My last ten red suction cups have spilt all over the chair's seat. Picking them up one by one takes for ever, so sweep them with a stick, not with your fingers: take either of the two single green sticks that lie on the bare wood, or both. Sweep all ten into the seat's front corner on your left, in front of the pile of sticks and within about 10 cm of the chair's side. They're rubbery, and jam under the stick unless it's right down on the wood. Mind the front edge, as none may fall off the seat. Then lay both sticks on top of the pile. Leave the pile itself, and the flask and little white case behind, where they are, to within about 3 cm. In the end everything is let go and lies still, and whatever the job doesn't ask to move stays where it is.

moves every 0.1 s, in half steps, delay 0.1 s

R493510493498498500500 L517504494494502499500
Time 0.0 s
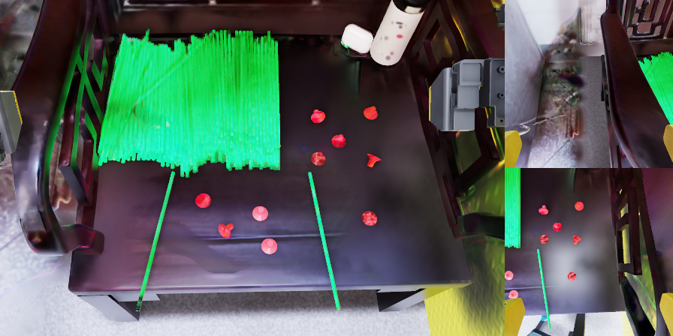C565 R568607318501589546600498502094 L428605315496554584600501504094

R483520488494498499500 L533508487488502499500
R463542472488494499484 L573510473476504500485
R446554460486492499484 L600506462470502503485
R436564452484492498479 L613496457467498505481
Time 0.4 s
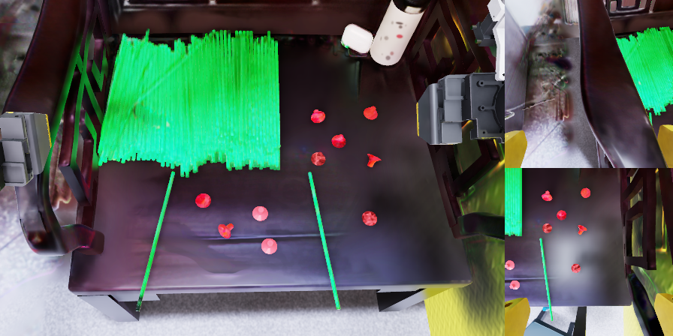C565 R564614315498592539600499507083 L440611311504566575600500495083

R437566450484494498486 L609494458465488505488
R441572450482496498481 L600504466463480504483
R447576451482498498487 L599510472466478501488
R452582453484502496486 L581530478472478497486
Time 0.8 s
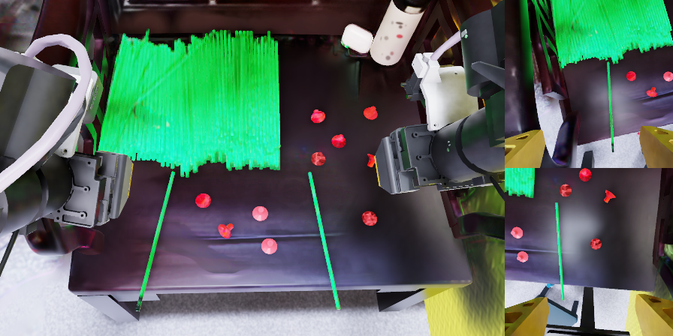C565 R552627306495596526599501516057 L463616301506586551599503484059

R456584453486504497492 L566550478474482495491
R463588452486508497490 L534580479478488496493
R466590452488510497493 L512616477476494500500
R470594453488510495490 L496640480474500499495
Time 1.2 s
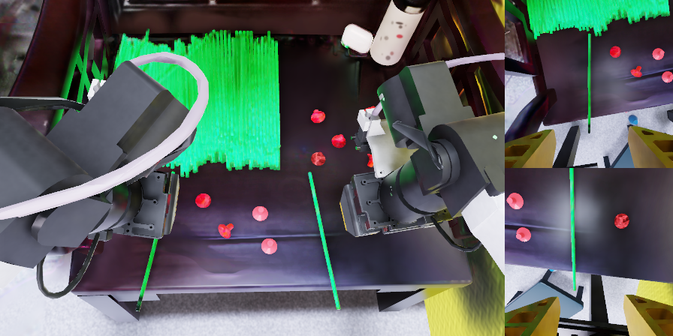C565 R544644298496599515598501519042 L473628297502593536599503488046

R472596453488510495493 L486642477474504497500
R481590464490510495494 L480642478474506497500
R489582473492510497500 L482642478474512497500
R495574485496508498500 L489622485480512498500
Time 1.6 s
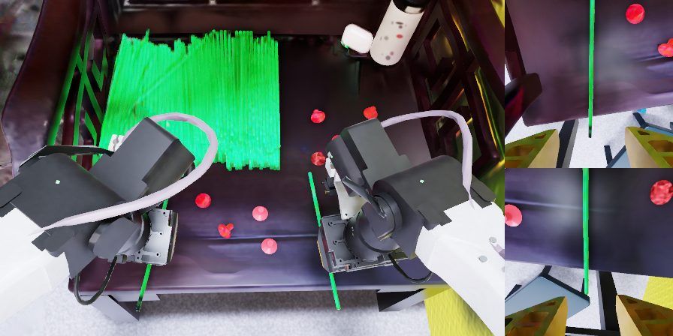C565 R539661290498600507598501517032 L470654294500597523599502489042

R497570490498506498500 L495606487486510499500
R499558494 L501578492494506497500
R501548494 L501564494
R500534498 L500544498
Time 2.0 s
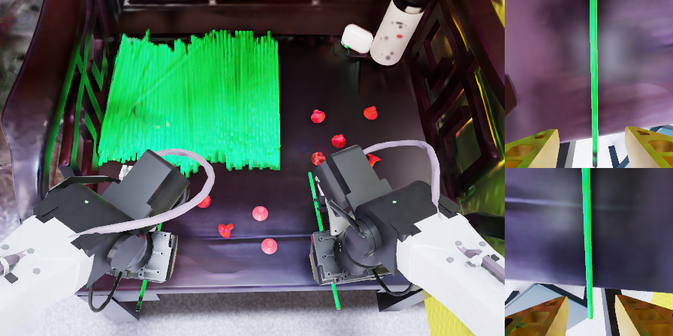C565 R538672289498600506599501515031 L469672292501599517599502486042

R500524498 L500530498
R500512500 L502514500
R500506500 L504506502
L504504502
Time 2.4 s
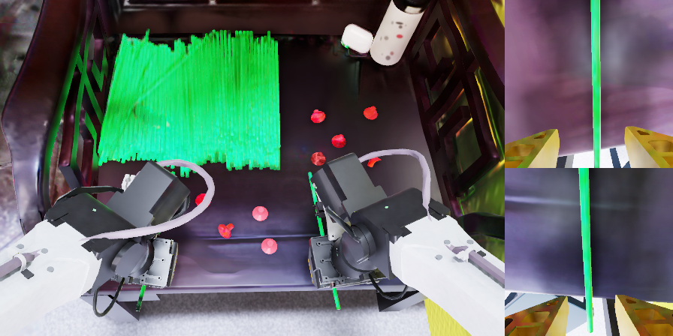C565 R539676289499600506599501515031 L468676291501599516599502486042

L504502502
L504502502
L504502502
hold
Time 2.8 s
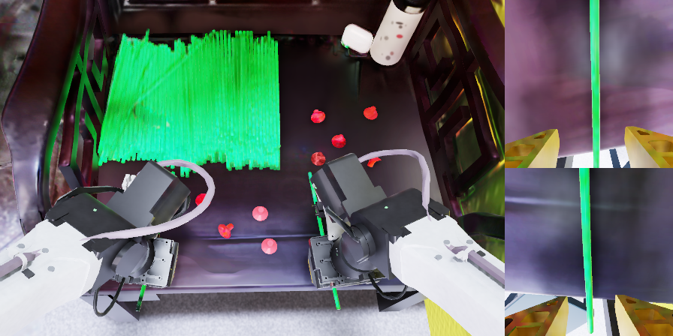C565 R538676289498600506599501515031 L469676292501599516599501485042

hold
hold
hold
hold
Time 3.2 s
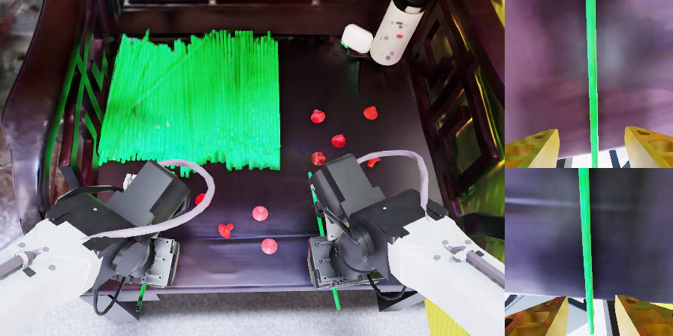C565 R538676289499600506599500514031 L469677292502599516599501485042

R496510500500498498500 L500512500
R490522497498494498500 L502526498500496500500
R495532493 L499536494
R501536490 L497538490
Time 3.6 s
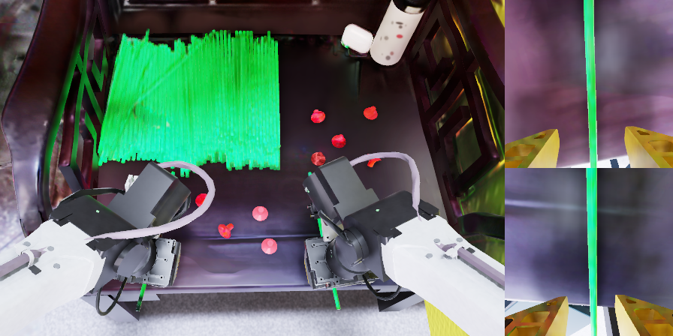C565 R537679289500600507599499516031 L469679292502599517599500485042

R505528492 L497528492
R503520492 L499520492
R503516492 L495520487496496502500
R505516492 L493520485494496501500
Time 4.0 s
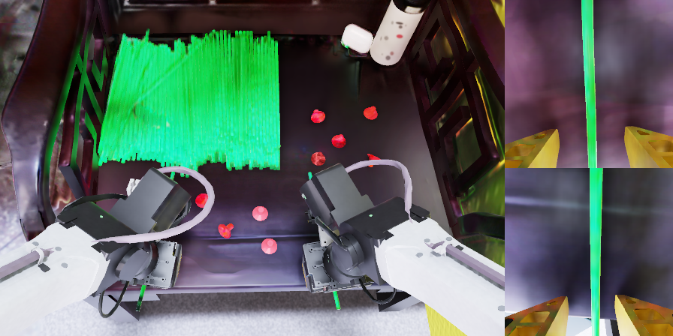C565 R537681289499600507599499517031 L470682293503598518599500485042

R505516490 L494520483494498503500
R505516490 L494520483494498503500
R505516490 L492520483494498503500
R505516490 L492520481492498503500
R505516490 L492520481492498503500
R505516490 L494520481492496503500
R503500494496500498495 L495504485494496503492
R502486498496500498495 L497488490494498503492
R502488498498500498493 L499490490494498501488
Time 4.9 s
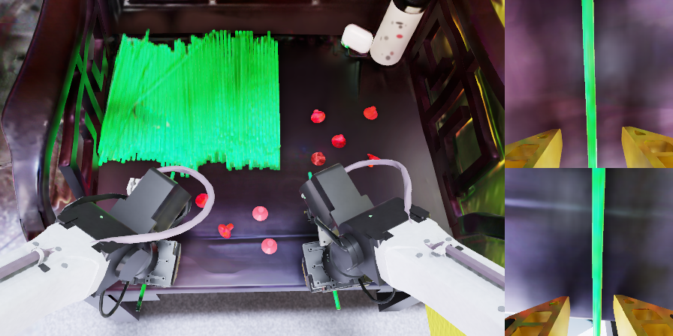C565 R537681289499600507599499517028 L469682293503598518599500485037

R499490506500500500495 L502490496496498500492
R495490512504500502492 L506492503500498500489
R495492510502500502494 L504492504500496500492
R497494508502500502493 L504494504500496500488
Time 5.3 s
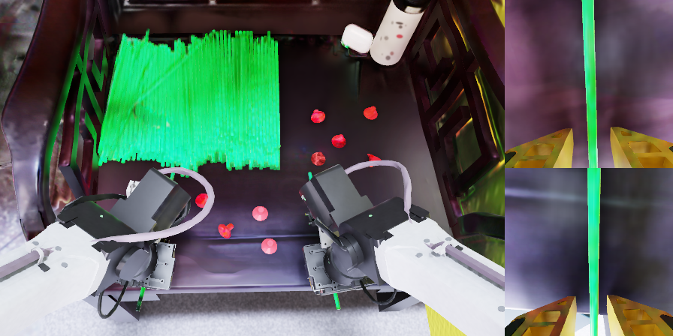C565 R538681288501600505599499517019 L469682292503599516599500485022

R497494508502500502495 L504494504500496500492
R497494508 L504494504
R497494508 L504496502
R497494508 L502496502
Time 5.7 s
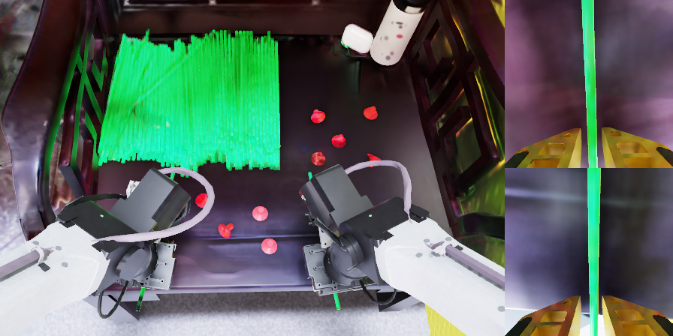C565 R538681288501600505599499517014 L469682291503599516599500485012

R497494508 L504496502
R495494508 L504496504
R495494508 L504494504
R495494508 L502496504
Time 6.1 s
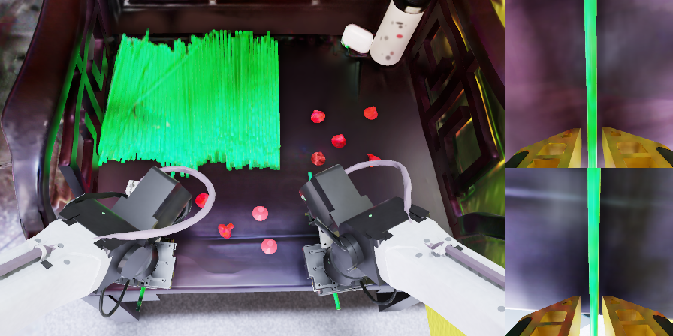C565 R538681288501600505599499517014 L469682291502599515599500487012

R495496506 L502496504
R498498502 L502496504
L502496502
hold
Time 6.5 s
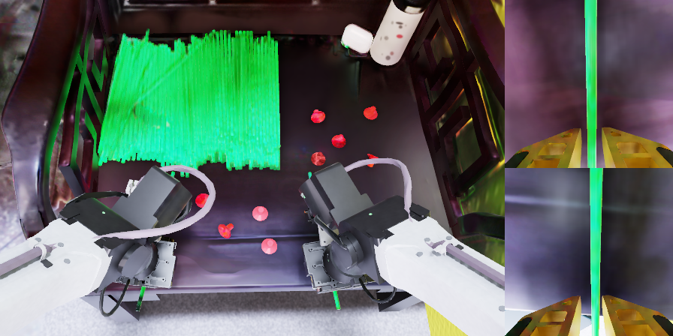C565 R537681288500600506599499517014 L469682292502599515599500487012

hold
hold
L500496502
L500496502
L500496502
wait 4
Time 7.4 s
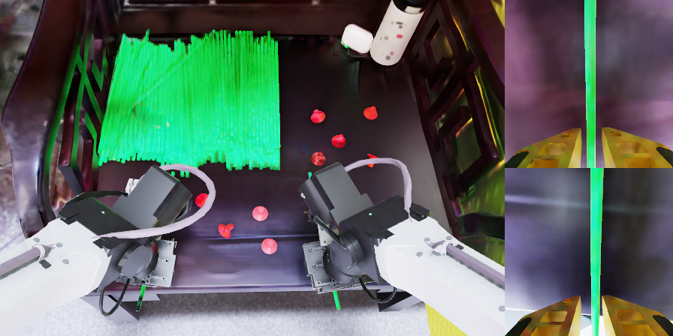C565 R537681288500600506599499517014 L469681292502599515599500487012

hold
hold
hold
R500500500500500500487 L500500500500502500487
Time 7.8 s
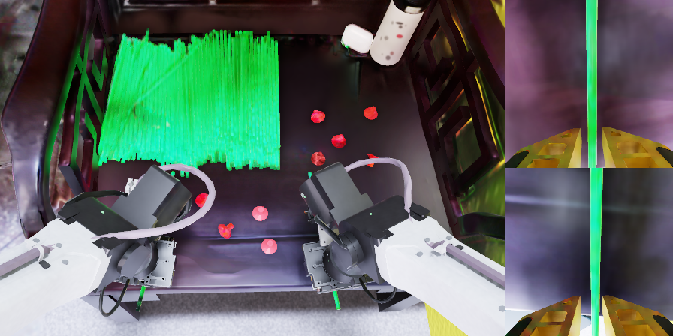C565 R537681288500600506599499517014 L469681292502599515599500487012

R500500500500500500487 L500500500500502500487
hold
hold
R500484500 L500496500
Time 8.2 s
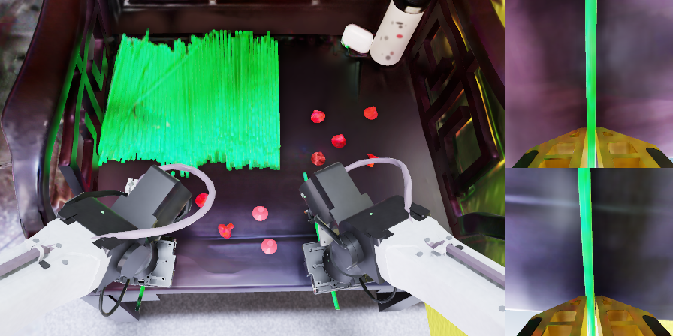C565 R537681288500600506599499517004 L469681292502599515599500487004

R500470502 L500492500
R499434508 L502478502
R499406512 L502466504
R510396539514494505497 L507452507
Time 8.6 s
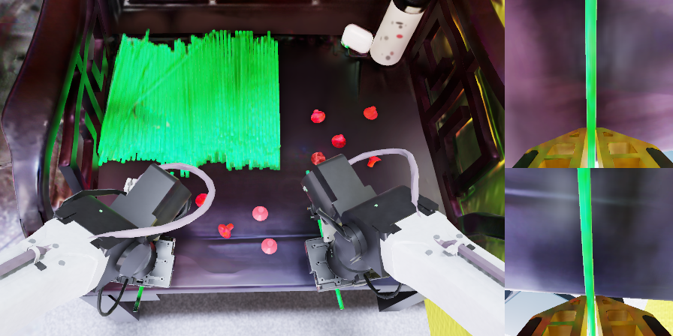C565 R538674288501600503599498517004 L469679291501599514599500487004

R524402563521488508497 L511446507
R542412579523480506497 L542452504
R550418585523472506497 L570462501
R553420590523466506497 L611480497502494498496
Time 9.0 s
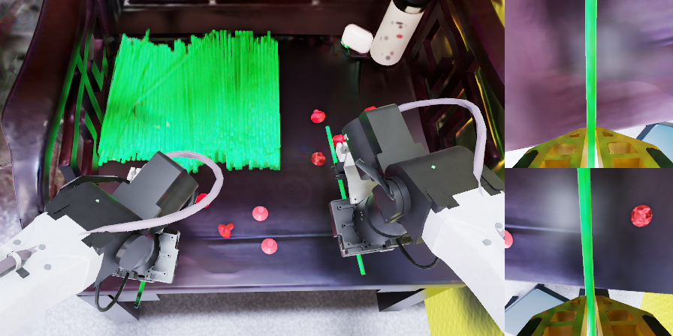C565 R544657299498599514599500517004 L473670291503599515599500483004

R551424591523462506497 L635498493498488500496
R548430587522460506497 L650508491498484502496
R544432585520460506497 L651508493498480502496
R533442574517464508497 L651506493500480500496
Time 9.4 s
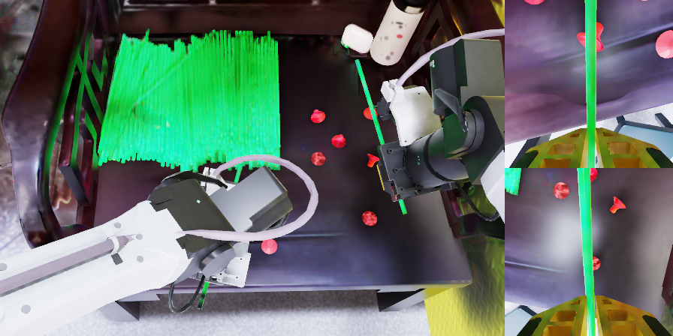C565 R555643315493596529596499528004 L497668290504599516598500480004

R524452565515466508497 L653508495500480500496
R512470543509474507497 L653510493500482502496
R503480530507480507497 L655512493500484502496
R495494514504486504497 L651516493500486500496
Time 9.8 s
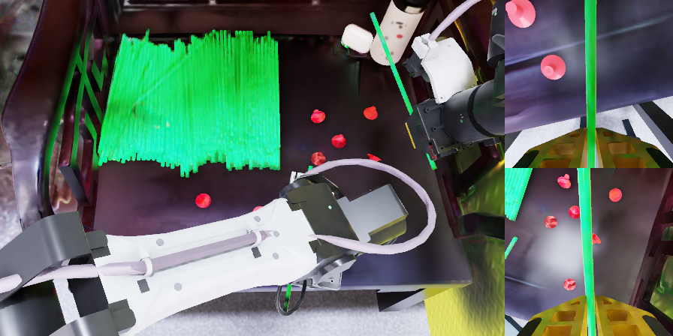C565 R561634326487593536592498539004 L526667289503599516599499483004

R491500505500490504497 L649518495500488498496
R492504503498494504497 L629528497501490494496
R494504503 L613536497499492488496
R494504501 L569552497497494494496
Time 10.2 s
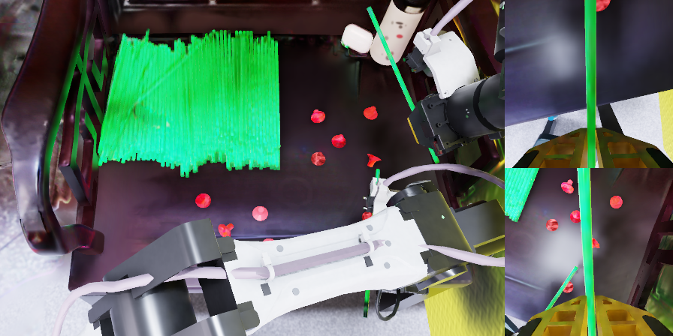C565 R561633327485592536590498543004 L551667288508598517599495485004

R494504501 L541564496494494497496
R496504502 L517570496494494501496
R496504502 L511570495494496501496
L501560492494496503496
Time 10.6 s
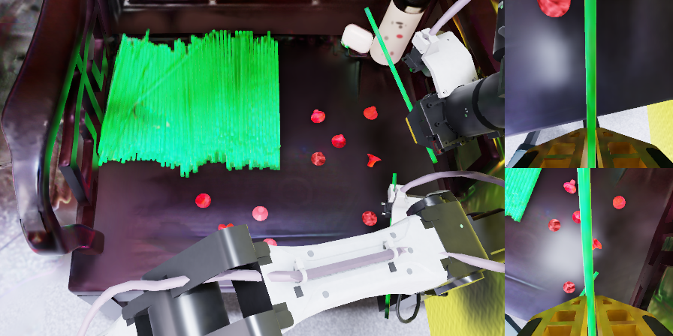C565 R560633327484592535590499544004 L559672288511598517599491487004

L491560489491498507496
L487556489491498509496
L487552489491498509496
L489548489491498507496
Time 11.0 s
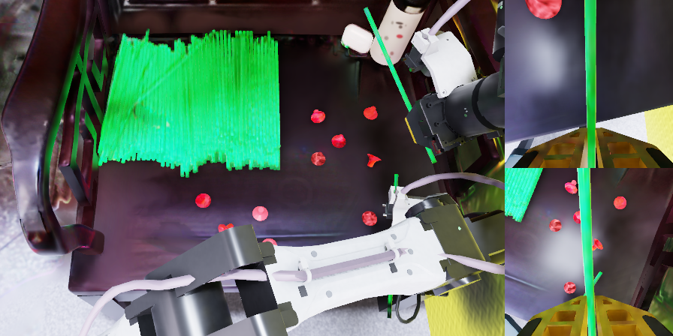C565 R560634327483592535590500544004 L560674288512598518599490487004

L489546489493498507496
L489546489493498507496
L489546489493498507496
L489538491493498507496
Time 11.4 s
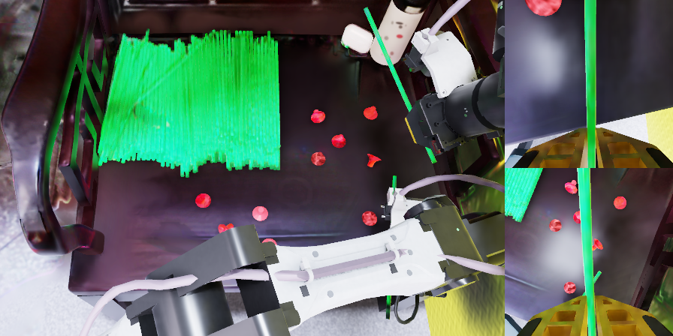C565 R560634327483592535590500544004 L559676288511598517599491487004

L495524493496498504496
L498508496
hold
hold
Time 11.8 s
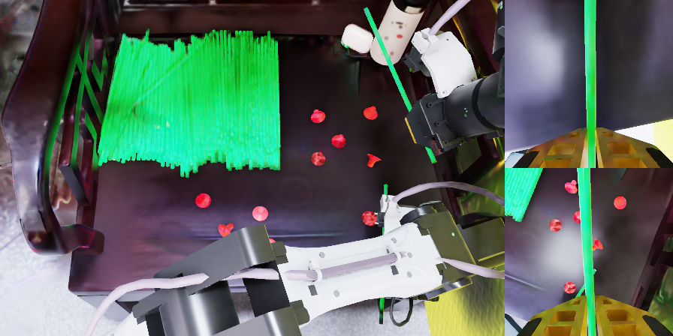C565 R560634327483592535590500544004 L558680287508599515599493488004

L502496500
L502496500
L502496500
L502496502
L502496502
L502496502
L502496502
L502496502
L502496502
L502496502
L502496502
L502496502
L502496500
L502496500
R502498498 L502500498494502499496
L502506498490504501496
L488508497490500503496
L474514499493496507496
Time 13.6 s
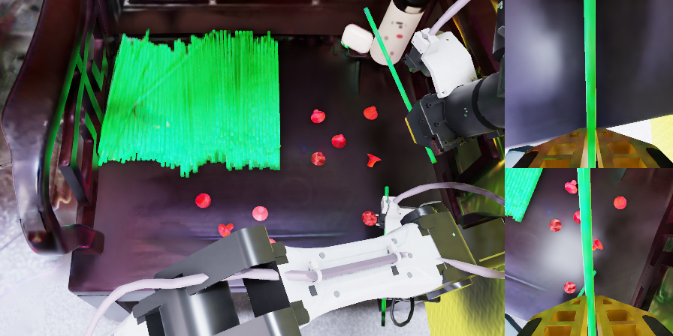C565 R560634327483592535590500544004 L559680286510599513599492488004

R500496498 L456520502495492512496
L443522504497490514496
L437514506497488514497
R500496500 L433518507496488516497
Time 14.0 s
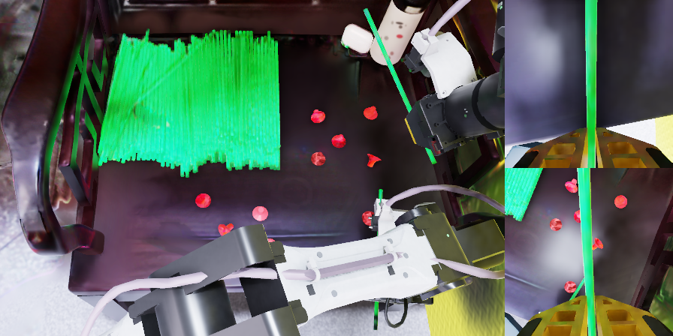C565 R560634327483592535590500544004 L555681285507599511599494489004

R500496500 L431518507497488514497
R502496502 L429520509499488512497
R501500508500496498497 L425522509499490512497
R500506518498492498497 L421518506497490512497
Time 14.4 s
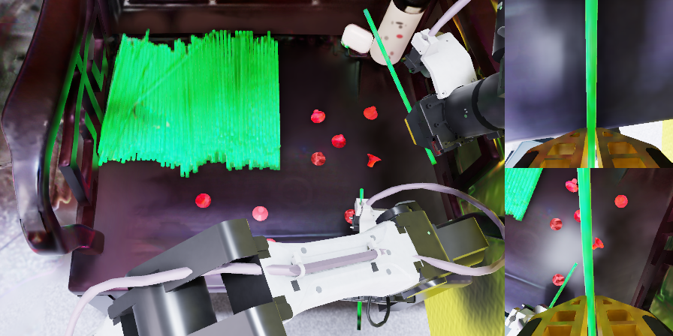C565 R560634327483592535590500544004 L548681285505599510600496493003

R498520536495482493497 L419518506497492512497
R497532552491474491497 L419518506497492512497
R496540562487466487497 L421516504497494510497
R492542565487462485497 L421516502497496510497
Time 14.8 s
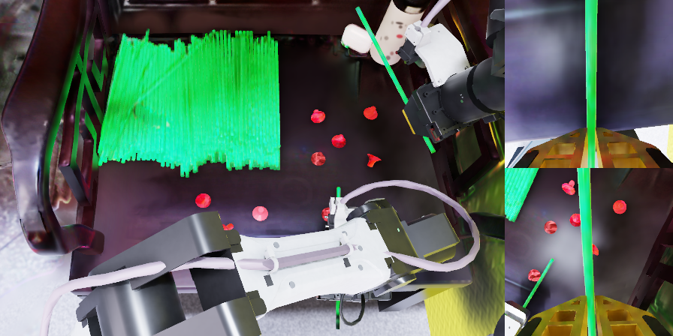C565 R561637333482594529586500550004 L540681286504599510600497496003

R491542567488458483497 L419516502497496510497
R493542568490458481497 L420516500497498510497
R493544568490458481497 L420520500497500510497
R493544568488458481497 L422522500497502510497
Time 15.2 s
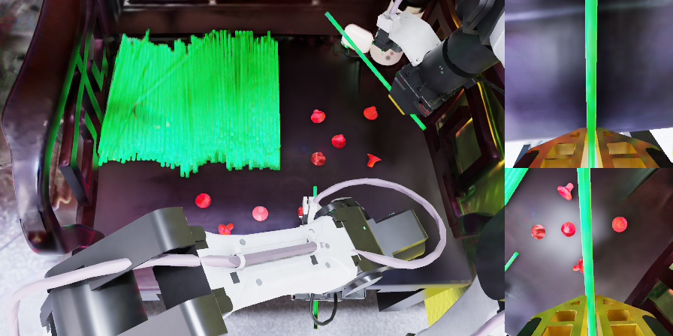C565 R560645344483597518575501566004 L531681286504599510600496499003

R496544566488458481497 L420526500497502512497
R497548568490458481497 L416526498497502512497
R502554562492456483497 L412526495497502514497
R506560557491456485497 L410524495494502516497
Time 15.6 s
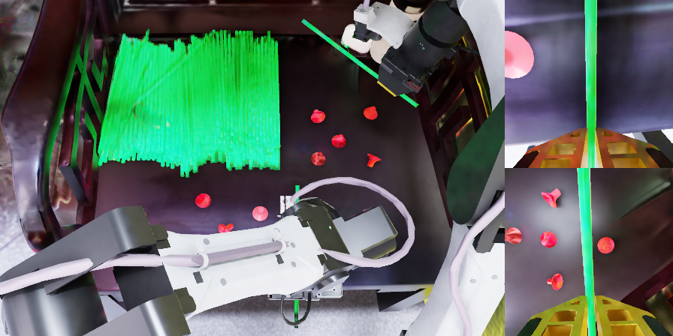C565 R560652356488599509561501579004 L524681286506599510600494499003

R513566548493454485497 L410520495494502516497
R520570544497454488497 L392524497494502516497
R521572536497456490497 L384524495494502516497
R521574530497460490497 L408528495497504514497
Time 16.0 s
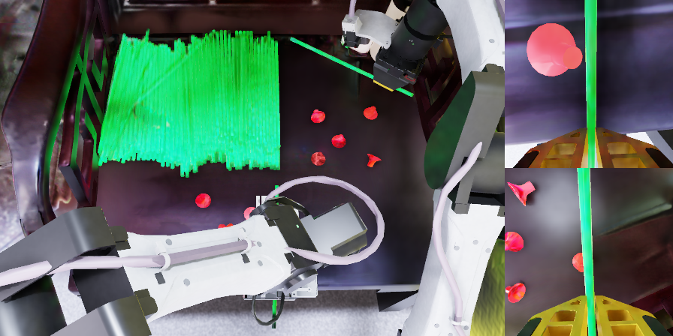C565 R561662364491600503543501590004 L515681286506599509600494500002

R516566518497472492497 L412530493497504514500
R513558509499482492497 L416522496497504512500
R510538503499490494497 L412518495497502514500
R500500500500500500497 L500500500500500500500
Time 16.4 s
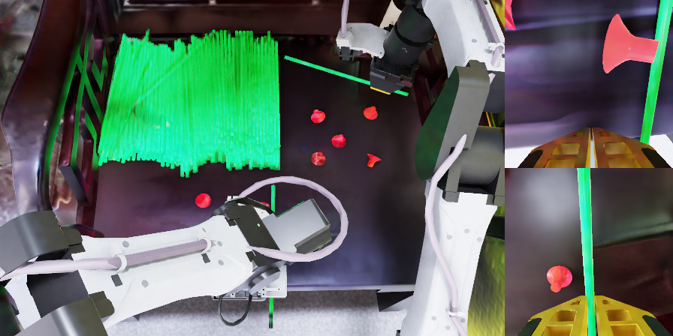C565 R563671368493600503531499595004 L506682286505600508600495500000

R500500500500500500497 L500500500
hold
L494500501
L496502500
